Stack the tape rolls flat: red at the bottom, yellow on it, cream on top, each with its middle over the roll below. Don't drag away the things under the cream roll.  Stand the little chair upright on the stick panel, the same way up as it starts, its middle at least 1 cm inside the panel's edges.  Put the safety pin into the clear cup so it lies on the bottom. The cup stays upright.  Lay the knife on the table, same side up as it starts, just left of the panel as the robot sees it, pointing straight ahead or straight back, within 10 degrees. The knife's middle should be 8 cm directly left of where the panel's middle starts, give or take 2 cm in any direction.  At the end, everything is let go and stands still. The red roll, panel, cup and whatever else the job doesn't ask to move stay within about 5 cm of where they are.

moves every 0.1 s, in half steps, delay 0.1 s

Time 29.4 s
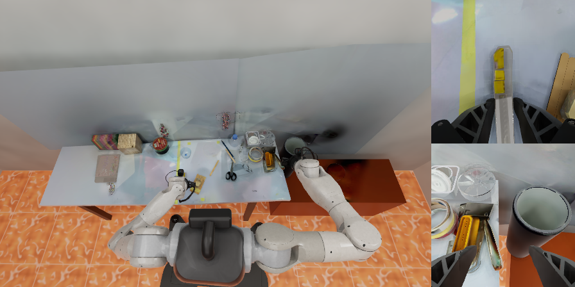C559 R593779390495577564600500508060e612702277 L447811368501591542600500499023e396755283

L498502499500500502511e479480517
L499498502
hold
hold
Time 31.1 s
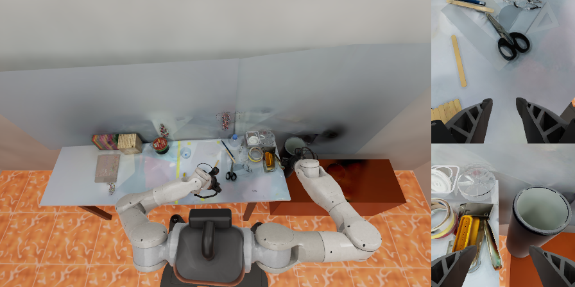C559 R593779390495577564600500508060e612702277 L500791360534590526563498422026e406740320

L626520493503564503500
L626534493501562504495
L623544492501560504495e620438565
L618550493500556502495e632430554
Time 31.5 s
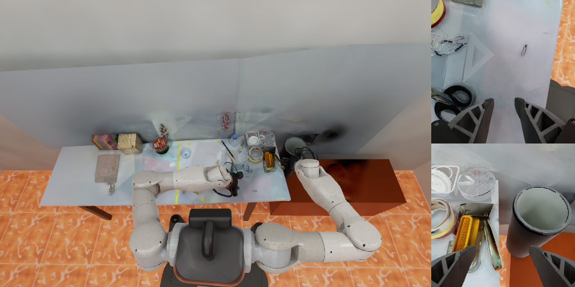C559 R593779390495577564600500508060e612702277 L529797356543590507519499402022e425726337

L611550501503554503500
L567550507503534503500
L528548514502514501500
L503532512
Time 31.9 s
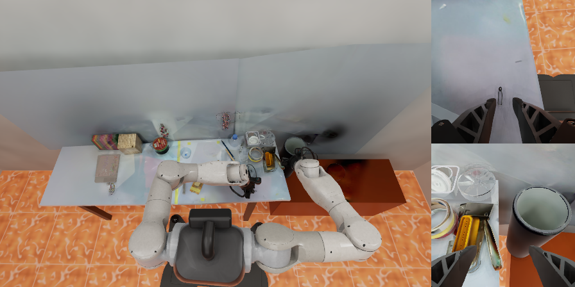C559 R593779390495577564600500508060e612702277 L545806356543590497492500400020e445718342

L502510501
L500502502
hold
hold
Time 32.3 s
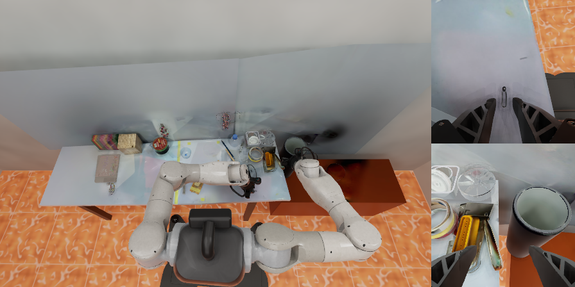C559 R593779390495577564600500508060e612702277 L545808356542590496491500400020e447719342

L504506501
L508508500
L510510500500502502500
L506508501
L504510501
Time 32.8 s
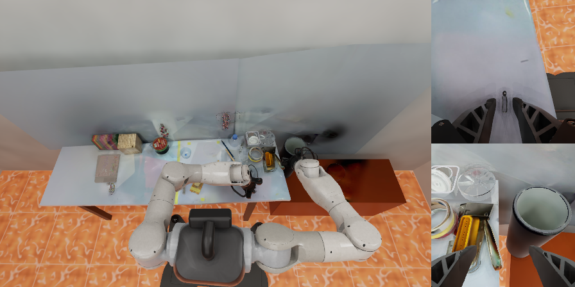C559 R593779390495577564600500508060e612702277 L547809356542591496490500400020e449720342

L504512501
L504510499
L500510500
L498514500e506496501
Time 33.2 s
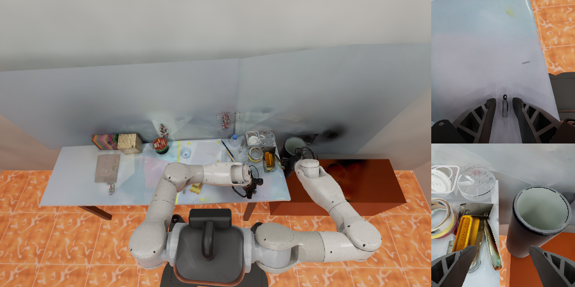C559 R593779390495577564600500508060e612702277 L547811356542591496491500400020e451720341

L500516500e508496500
L500500500
L500500500500500500500
hold
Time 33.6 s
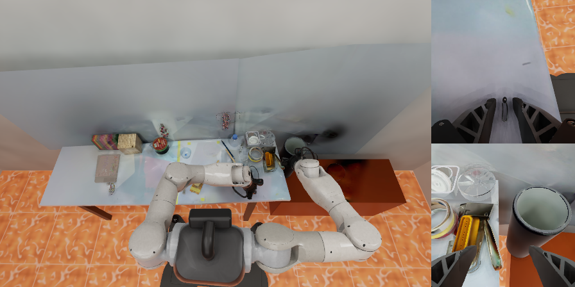C559 R593779390495577564600500508060e612702277 L548812356542590496490500400020e452720341

hold
hold
hold
L500502500500500500480
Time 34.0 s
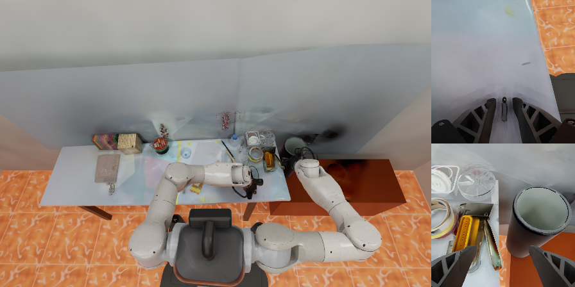C559 R593779390495577564600500508060e612702277 L548812356543590496490500400020e452720341

L500502500500500500480
L498502500500500500493
L498500500
L498488500
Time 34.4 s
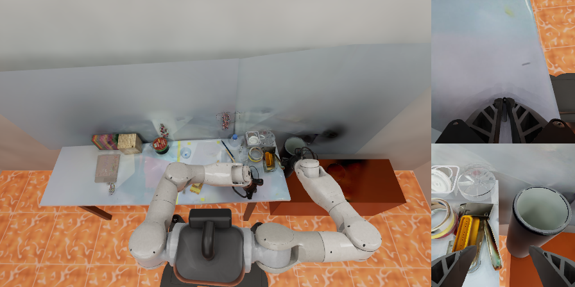C559 R593779390495577564600500508060e612702277 L548812356543590496490500400005e451719341

L498476500
L502454501
L504442501
L504460501
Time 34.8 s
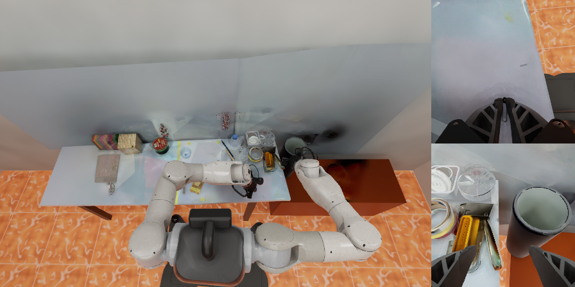C559 R593779390495577564600500508060e612702277 L548805356542591496490500400005e450717342

L504484499
hold
hold
hold
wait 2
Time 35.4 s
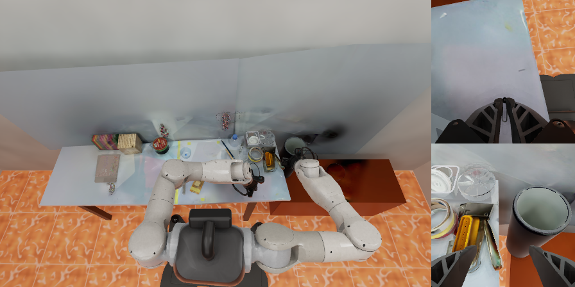C559 R593779390495577564600500508060e612702277 L548803356543590496490500400005e449715343

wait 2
L480498511500496500496
L462498521500494502496
L426494542500490502496
L401492552499486502496
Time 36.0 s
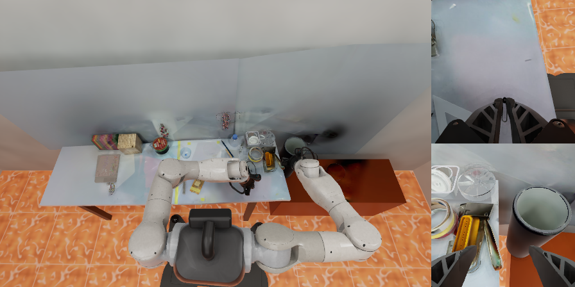C559 R593779390495577564600500508060e612702277 L540802360542591498495500400005e441714343

L385492564499484502496
L386492557499486502496
L381490563501484504496
L381490563501482504496
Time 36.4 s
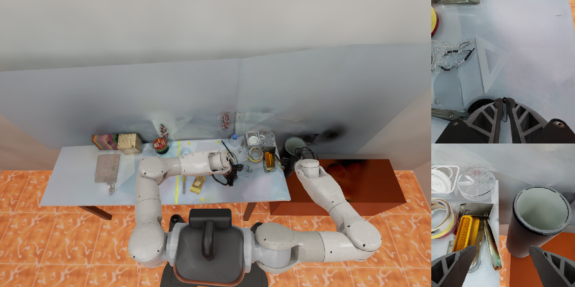C559 R593779390495577564600500508060e612702277 L515800375540592503507500400005e424709342

L381492563499482502496
L382492564499480502496
L380492569501478504496
L380492567501478504496
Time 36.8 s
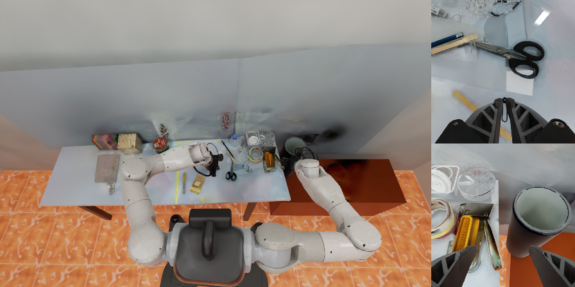C559 R593779390495577564600500508060e612702277 L490798388538592508522499402005e411705338

L378492567499476504496e453500476
L377490570499474504496e460504477
L378492567499476502496
L378492567501478504496
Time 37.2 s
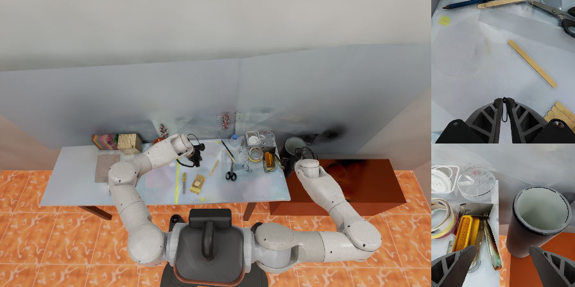C559 R593779390495577564600500508060e612702277 L465796401534593513538499407005e403704334

L383508570501480504496
L391524568499482504496
L440550541499488504496
L488566519e527548510
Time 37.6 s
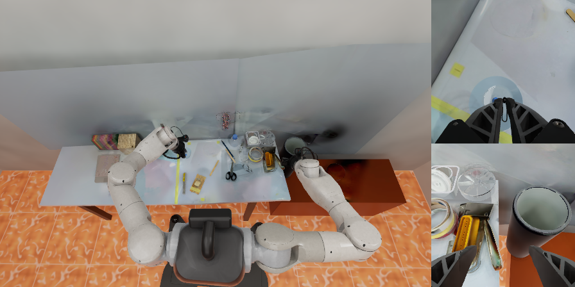C559 R593779390495577564600500508060e612702277 L445799414529594518549501413005e404706334

L511554502e522542505
L504530501
L500508502500500498514
L502504500500500500509
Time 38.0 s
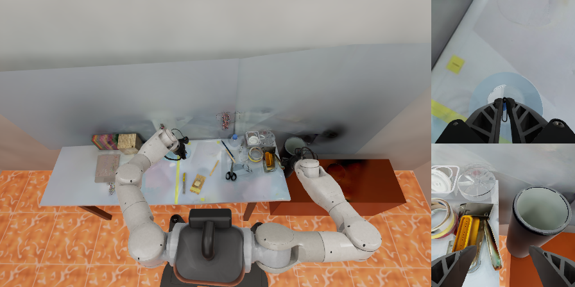C559 R593779390495577564600500508060e612702277 L447807414530594517549500413007e407712335

L500502500500500500505
hold
hold
hold
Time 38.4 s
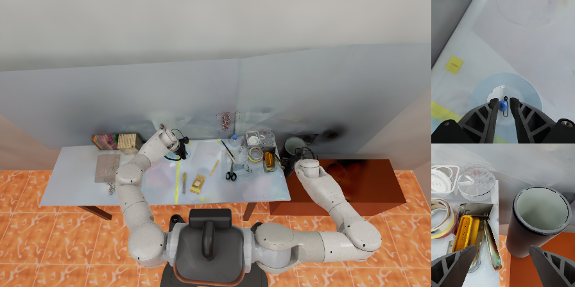C559 R593779390495577564600500508060e612702277 L447807415530594517549500413014e406711335

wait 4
L496484499
L493466496
L489432486502500500506
L490410476500500500506
L501412452502500500535
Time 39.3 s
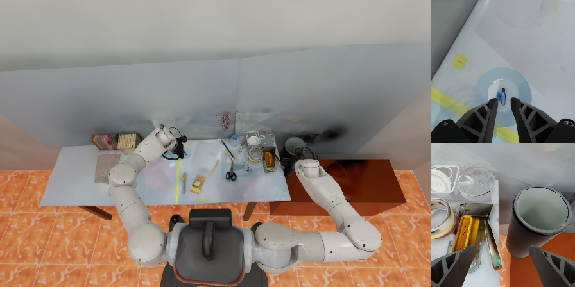C559 R593779390495577564600500508060e612702277 L444795412529594517550500413018e400706332

L517424430502502500532
L520450436500504498528
L519462459500504498513
L506484480500500500506
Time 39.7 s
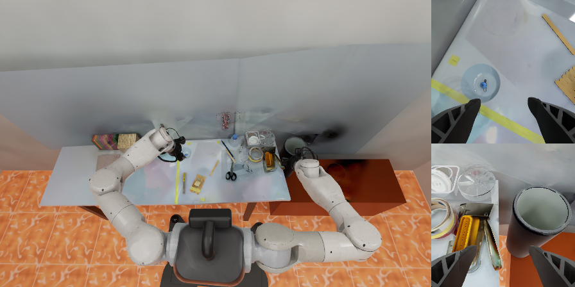C559 R593779390495577564600500508060e612702277 L446784400530594516549500413059e391700325

L503492495
hold
hold
hold
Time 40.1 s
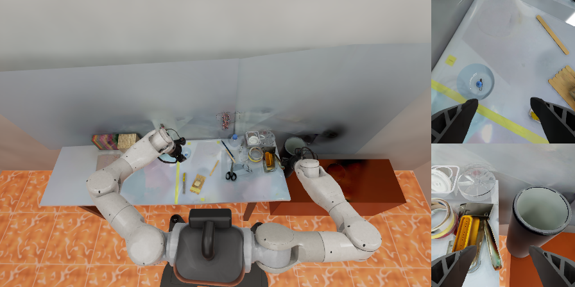C559 R593779390495577564600500508060e612702277 L447783399530594517549500413060e390699324

hold
hold
hold
hold
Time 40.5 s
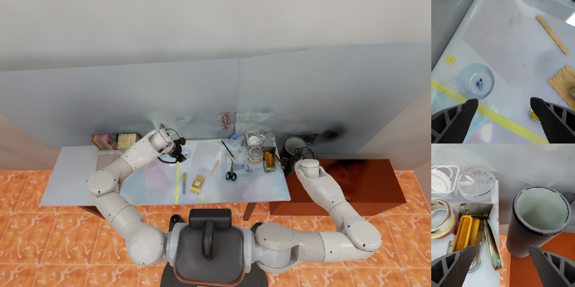C559 R593779390495577564600500508060e612702277 L447783399530594517549500413060e389699324

hold
hold
hold
hold
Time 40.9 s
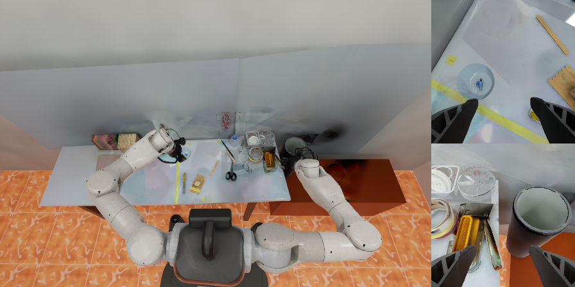C559 R593779390495577564600500508060e612702277 L447783399530594517549500413060e389699324

hold
hold
hold
